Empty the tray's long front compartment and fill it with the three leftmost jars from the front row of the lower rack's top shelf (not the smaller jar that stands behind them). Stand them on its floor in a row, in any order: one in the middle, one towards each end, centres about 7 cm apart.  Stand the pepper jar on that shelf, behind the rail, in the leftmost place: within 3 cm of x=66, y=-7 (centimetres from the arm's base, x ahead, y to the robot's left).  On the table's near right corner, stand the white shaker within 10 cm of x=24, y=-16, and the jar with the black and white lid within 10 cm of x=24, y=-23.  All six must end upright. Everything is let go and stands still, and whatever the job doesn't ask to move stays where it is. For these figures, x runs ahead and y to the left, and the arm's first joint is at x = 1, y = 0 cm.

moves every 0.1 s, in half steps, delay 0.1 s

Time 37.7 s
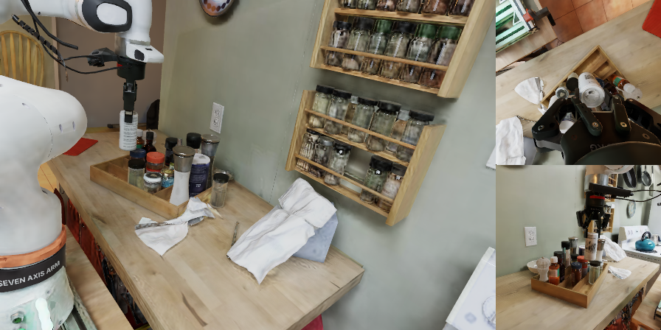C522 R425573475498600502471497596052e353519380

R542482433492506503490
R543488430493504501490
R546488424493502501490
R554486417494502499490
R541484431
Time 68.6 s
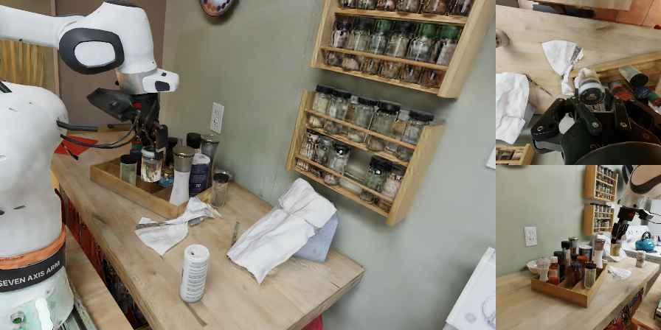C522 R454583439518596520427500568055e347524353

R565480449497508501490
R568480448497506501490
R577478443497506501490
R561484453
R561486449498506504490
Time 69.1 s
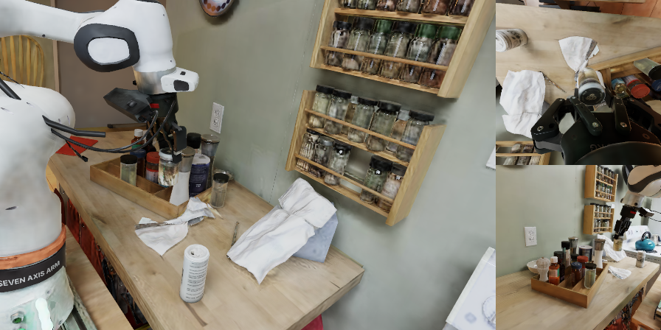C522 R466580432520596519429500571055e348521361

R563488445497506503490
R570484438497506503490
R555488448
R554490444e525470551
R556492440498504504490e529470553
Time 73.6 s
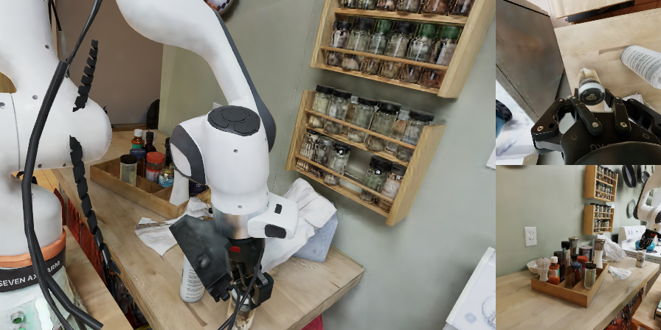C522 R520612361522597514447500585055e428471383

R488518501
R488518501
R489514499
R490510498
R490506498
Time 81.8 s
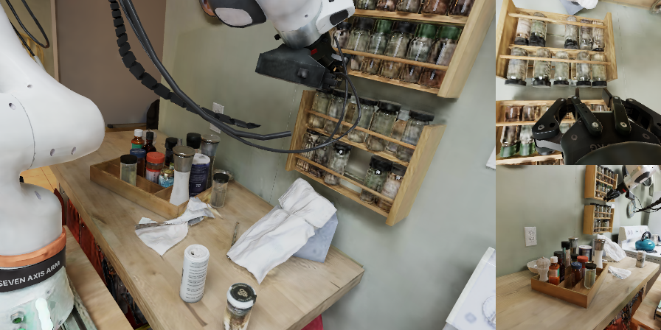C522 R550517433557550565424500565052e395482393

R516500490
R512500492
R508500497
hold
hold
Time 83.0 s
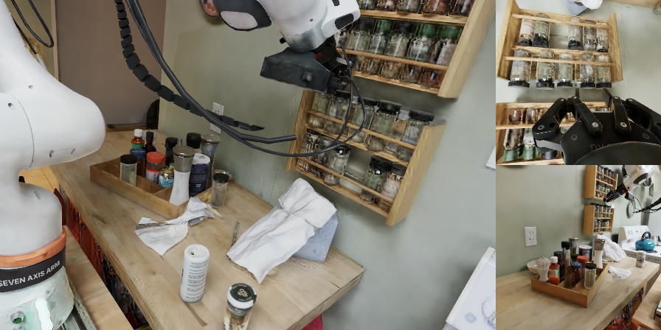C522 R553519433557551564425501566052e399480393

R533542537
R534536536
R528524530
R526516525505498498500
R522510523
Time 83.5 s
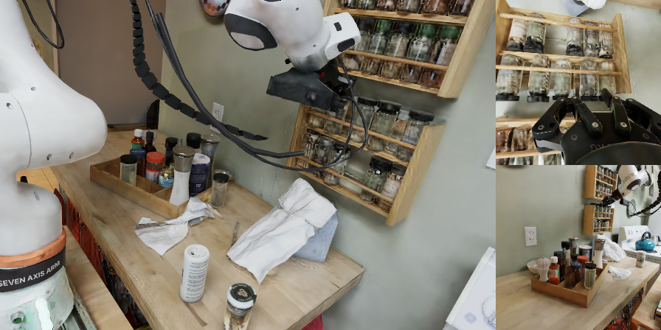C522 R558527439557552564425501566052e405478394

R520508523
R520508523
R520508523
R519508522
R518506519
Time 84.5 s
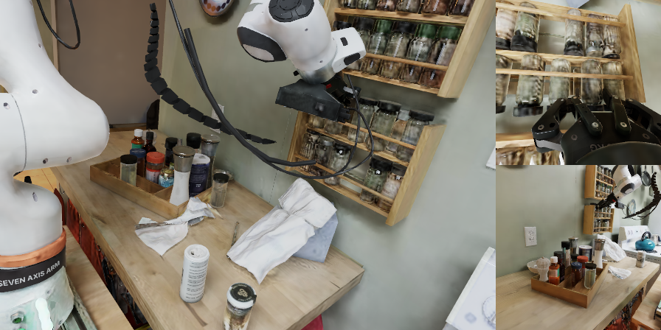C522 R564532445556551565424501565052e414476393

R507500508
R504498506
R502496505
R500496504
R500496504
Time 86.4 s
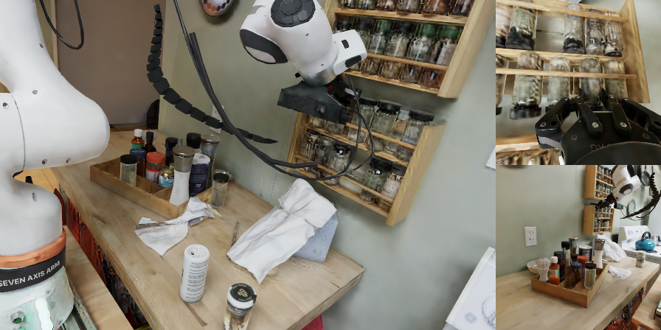C522 R565532447556550566424500565040e416476393

R498500499500500500460
R498500499500500500460
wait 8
R496490498
R495478498503500499490
R491468496508500493490
R486462496512500488490
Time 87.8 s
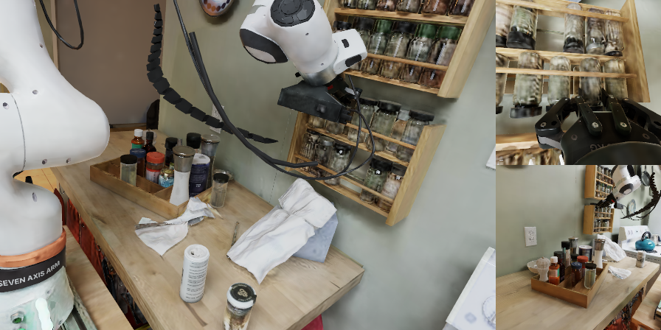C522 R565531447557549566424500565040e416476393

R479466493519500478490
R473472488526498472490
R469476481527498470490
R469474477524498471490
R471470478520498476490
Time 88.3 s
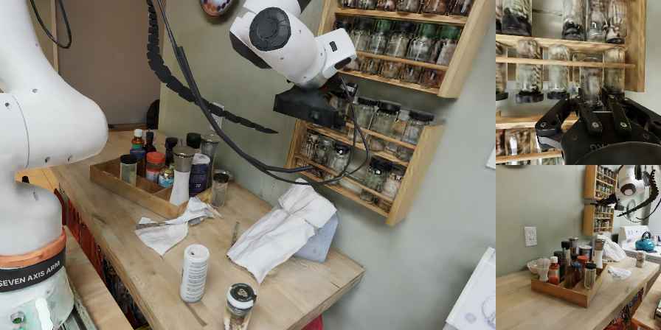C522 R563525445564530571425502566040e411476392

R471466482516498479490
R468466483515498482490
R467466485512498483490
R454464475510496487490
R443466465506496492490
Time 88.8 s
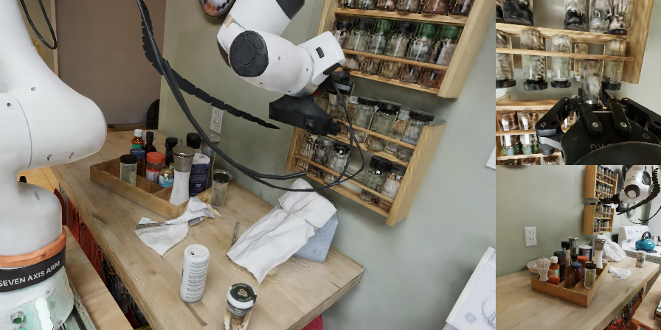C522 R560521441567514573426505567040e404478392

R424466463499498502490
R410464465493498510490
R423474480492496512490
R418488502492498514490e408552504
R412506519491498516490e408558504
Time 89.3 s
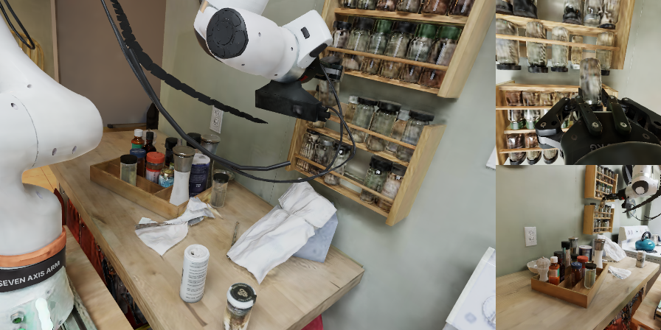C522 R549514436566514574425506566040e392482391

R405518529489498519490
R402524536491500516490
R405528540494500513490
R408536542496500509490
R431534530496500509490
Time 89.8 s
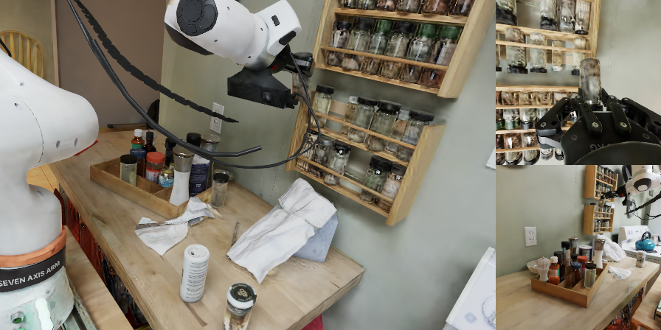C522 R534516443563521575423505563040e378491389

R436532530498502508490
R436530534501502507490
R428534542501502507490e441556484
R440528534499502506490e451550486
R436528534499502506490
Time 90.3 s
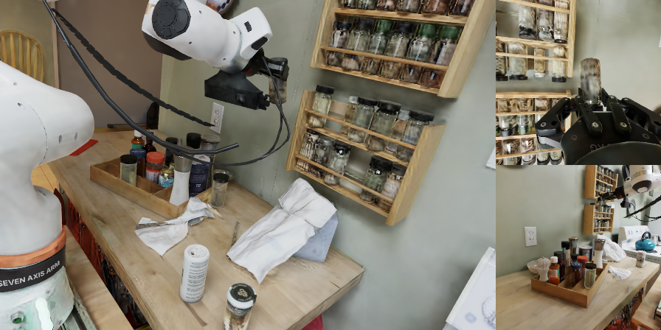C522 R522521451561524576421505562040e368498386

R433526535
R425530543502500505490
R437524533
R435526532
R432528533499502506490
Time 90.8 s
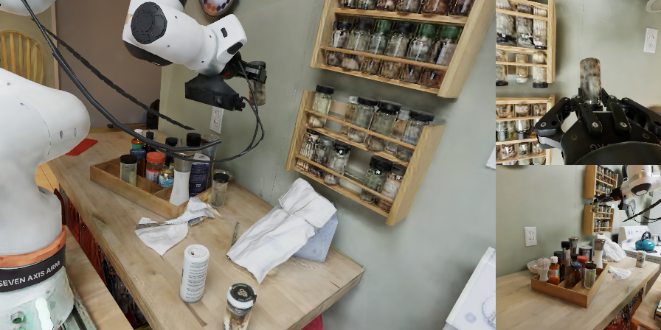C522 R510526459560524577420505560040e361504381

R423532538499500506490
R438524531
R434524529e467542465
R430528527499502506490
R421532532499502506490
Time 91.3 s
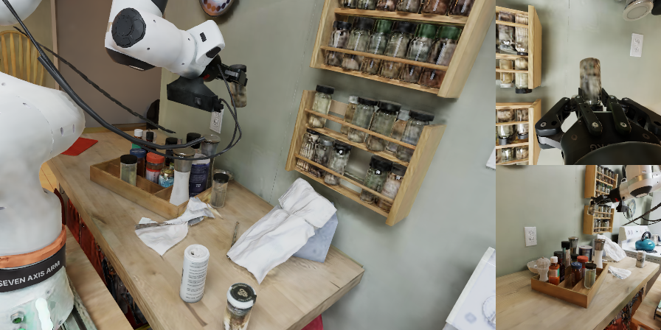C522 R499530466558526577419505559040e356509375

R436524525
R431524526500500504490
R429524525
R420530530499500506490
R434522525
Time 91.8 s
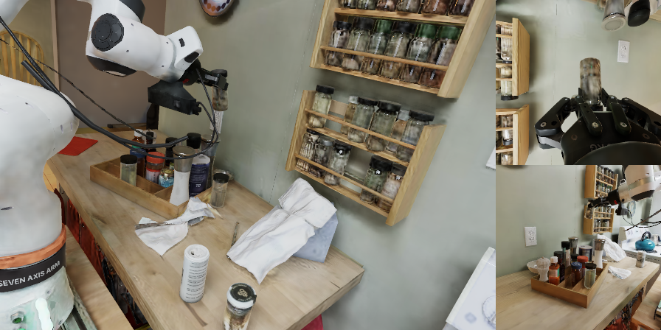C522 R486537471557529577419504558040e352513367

R429522525e485524460
R425524525500500504490e487522461
R417528528498500504490
R430520523
R426520521500500504490
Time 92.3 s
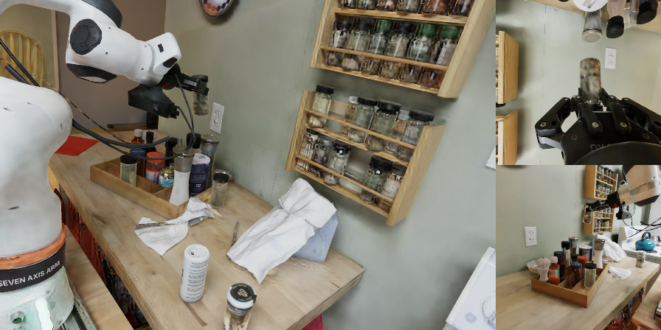C522 R472543475555531578418504557040e350515360

R425522520499502506490
R415528523498500505490
R429524520498500505490e505490469
R425528519497500507490
R422532517497500507490
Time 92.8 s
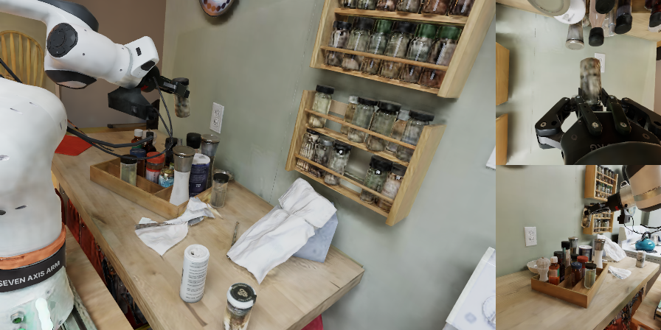C522 R460548478554532578417504556040e350516353

R413538517494500508490
R424530516494500508490
R423530515494500508490
R418532515494498508490e525454485
R409538516492498507490
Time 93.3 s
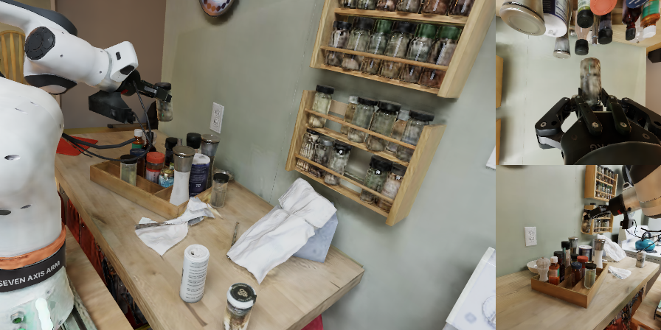C522 R448554480553535577417503555040e351514348

R425528514494498508490
R421528514494498508490
R416530514494500508490
R407534517494500508490
R420526516495498506490
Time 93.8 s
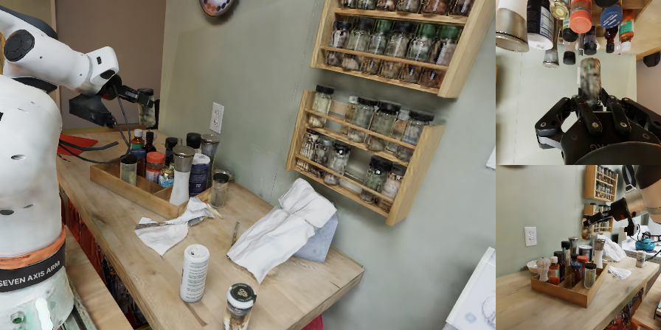C522 R433561481551539577416503554040e354508346

R420528516495498506490
R418530515496498509490
R409536516496498509490
R426526517497500507490
R438538516497500507490
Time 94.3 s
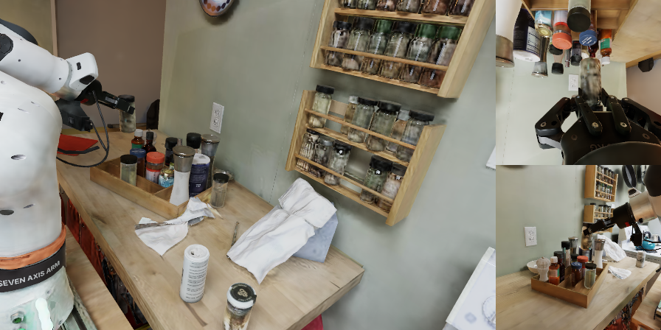C522 R421568482548543576415503552040e356505347

R449554516496500509490
R450568517496500509490
R462550516498502508490
R471552515499500506490
R481550518
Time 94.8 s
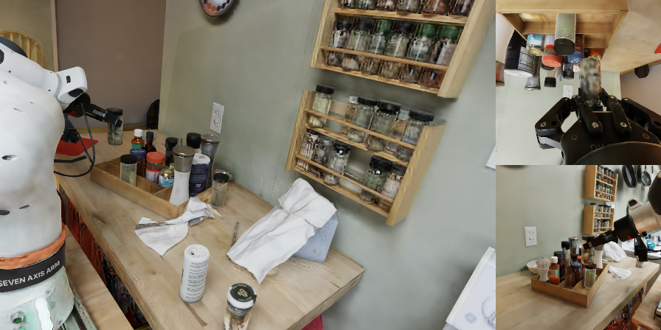C522 R412580482546549574414503551040e356505351

R485552518
R487548518505500502490
R488536521
R487528523506498501490
R486522522506498501490
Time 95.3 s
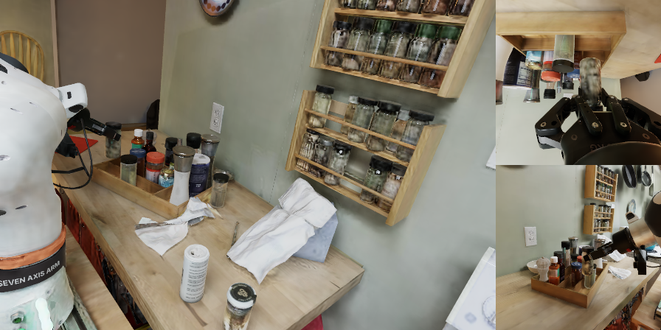C522 R411591481545552573414502552040e352512353

R486516522506498501490
R485514519506500501490
R485512519506500501490
R483512518505498502490
R483512518505498502490
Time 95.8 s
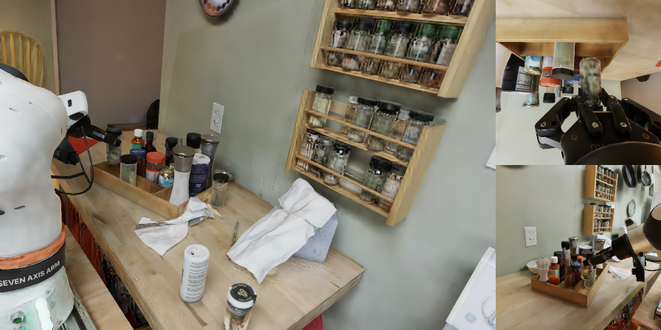C522 R412596482545551573414502552040e350517353

R485508519505498502490
R485502519505500502490
R485498519505500502490
R483496518505500502490e493518497
R484496517e494516495
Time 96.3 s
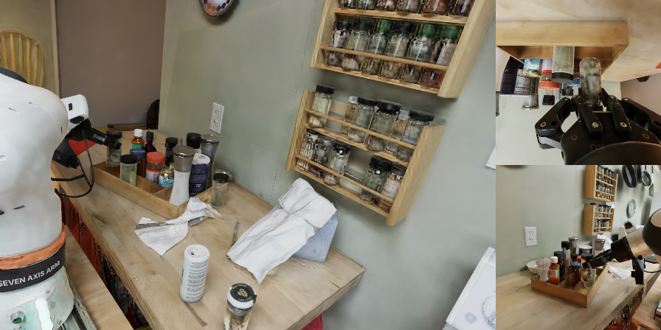C522 R412598482545551573414502552040e349520353

R483496514
R486496511
R489494510
R489492510
R489492510
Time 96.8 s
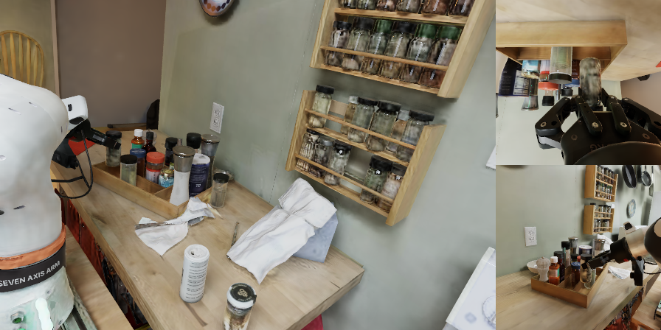C522 R411598483545551573415501552040e348521353

R486492511
R486492511
R487494509
R488496508
R488496508
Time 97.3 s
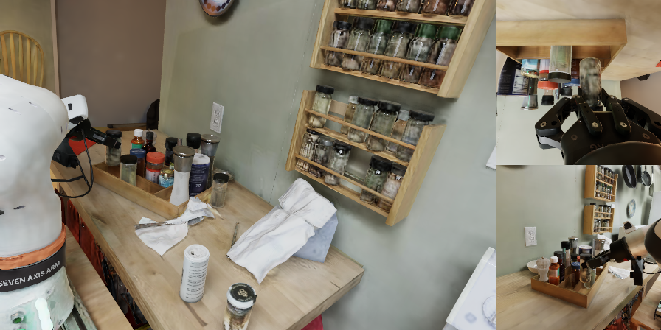C522 R411598483545551573415501552040e348521353

R489496506
R490496507
R490496507
R490496507
R490496507
R490496507
R491498505
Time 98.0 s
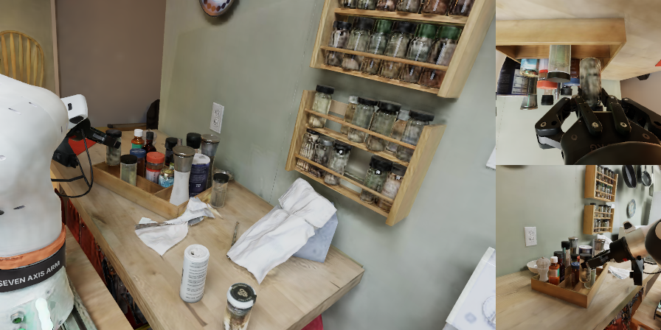C522 R411598483545551573415501552040e348521353

R492498503
R493498501
R496498500
R496498500
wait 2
R500512500500506500490
R502524496500514500490
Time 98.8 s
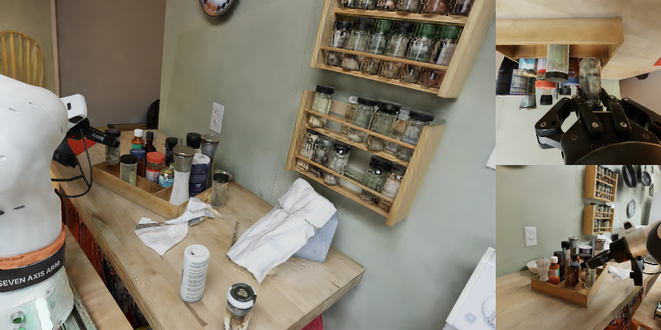C522 R410597484545550574414500552040e348521353

R506542496501516498490
R508552497500516500490
R509540500500512500490
R511532501503510499490
R509526500503508499490
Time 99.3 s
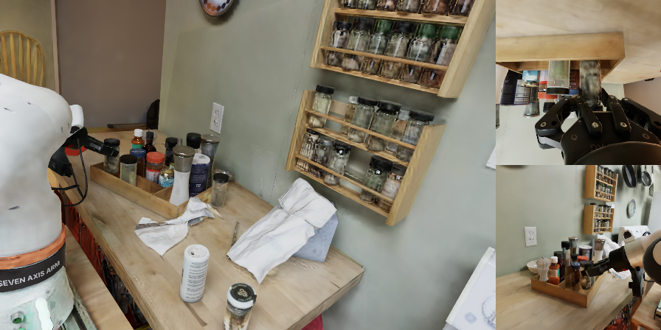C522 R410606483549551571417501556040e347524358

R507526499504506500490
R504518500504504500490
R504516502
R504516502
R501516503
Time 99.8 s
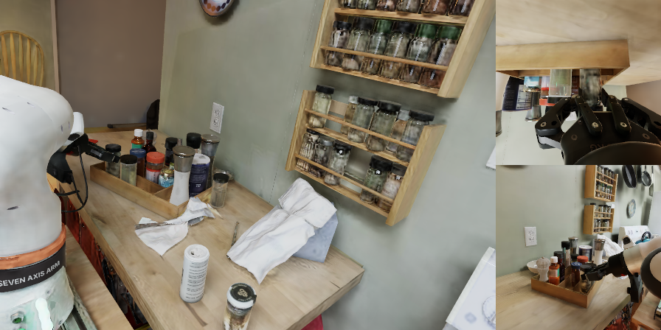C522 R411609483550550570418501557040e346528358

R499518502
R499520502
R499518502
R499512502
R501508503
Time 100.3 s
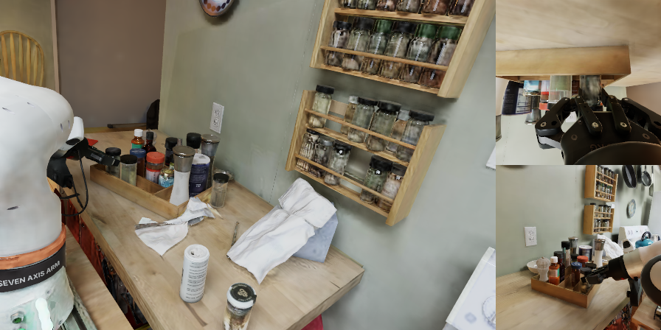C522 R411613482550550571418501557040e345532358

R499504502
R499504502
hold
hold
hold
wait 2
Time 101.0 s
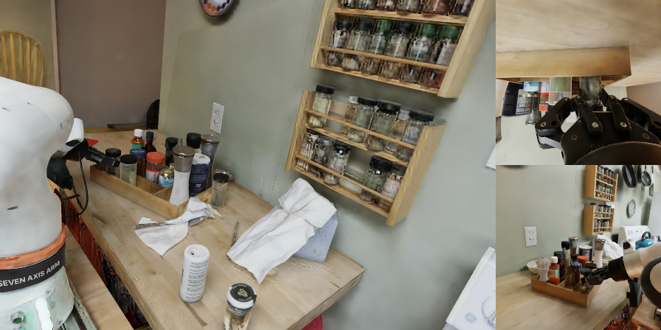C522 R411613482550550571418500558040e345533358

hold
hold
R499500502498500499514
R499500502498500499512
R499500502498500499512
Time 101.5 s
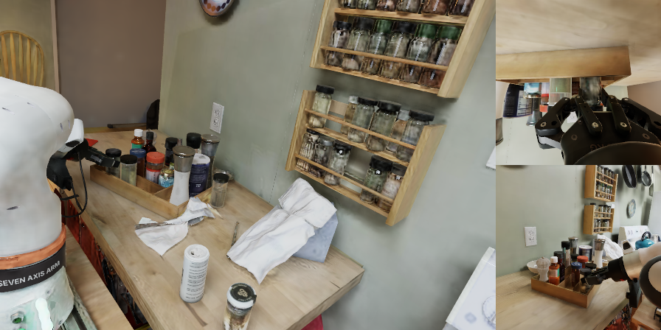C522 R411613483550550571419499558043e345533359

R500500500498500499505
hold
R500498496
R498498495
R498498495
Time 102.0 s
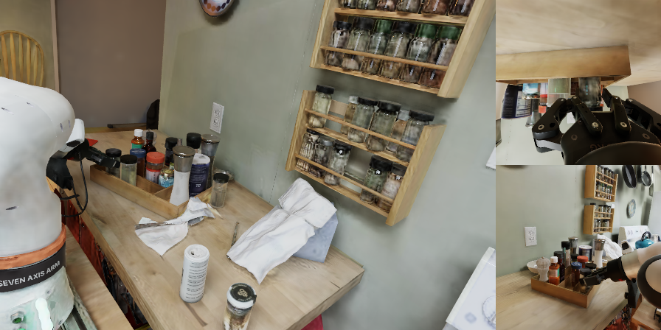C522 R411614484550550570419499559051e345533360

R498498495
R499498493
R501498494
R493480486
R487460476
R479442468
